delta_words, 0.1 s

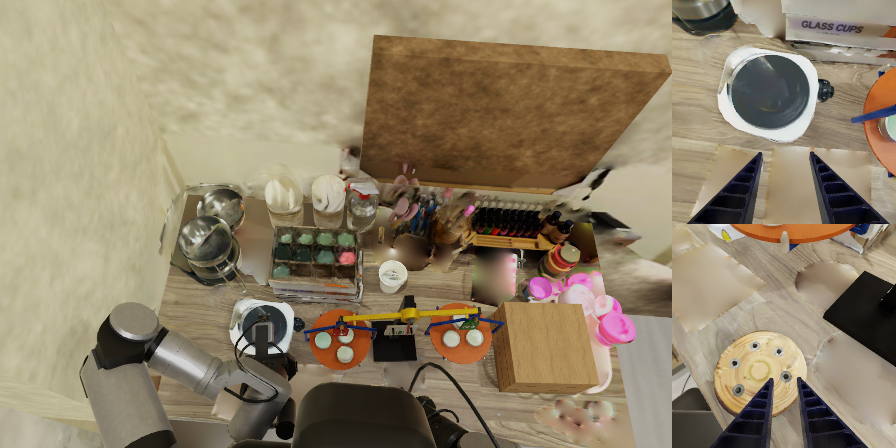R 158 1265 200, -55 64 54, 70 0 72, 24. L -121 1170 289, -4 82 58, 100 0 7, 46. Camera 1301, 2 88 48, 100 -2 0

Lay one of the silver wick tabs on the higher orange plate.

R left 1 down 7 away 2 tipaway 0 close 1 L right 0 open 1
